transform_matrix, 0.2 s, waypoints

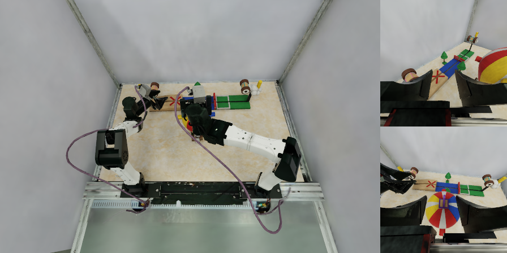R 332 21 320, 97 12 -19, 12 -99 1, 80. L 456 196 235, 70 -71 8, -71 -70 0, 61. Camera -156 12 972, 49 4 -87, 1 -100 -4
right matrix: 0.189 0.121 0.974 0.332 0.029 -0.993 0.118 0.021 0.982 0.006 -0.191 0.320; gripper: 0.080
left matrix: -0.058 -0.713 0.699 0.456 0.062 -0.701 -0.710 0.196 0.996 0.002 0.084 0.235; gripper: 0.061

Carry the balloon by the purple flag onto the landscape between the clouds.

right matrix: 0.176 0.087 0.981 0.334 0.016 -0.996 0.085 0.012 0.984 0.001 -0.176 0.309
left matrix: -0.057 -0.713 0.699 0.456 0.062 -0.701 -0.710 0.196 0.996 0.003 0.084 0.235; gripper: 0.062
